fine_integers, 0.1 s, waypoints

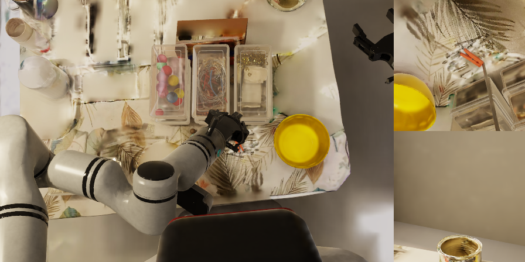R 419 -321 212, 92 27 -29, 29 -96 1, 64. L 288 -45 144, 43 -39 -82, 63 78 -4, 4. Camera 147 -17 866, 17 7 -98, -10 -99 -9
41893,-32131,21237,-23705,-3618,-17666,6420,28789,-4473,14416,8306,24172,-3235,440

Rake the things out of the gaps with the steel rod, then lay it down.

41893,-32131,21237,-23705,-3618,-17666,6420,29999,-4359,16355,8268,24183,-3226,0
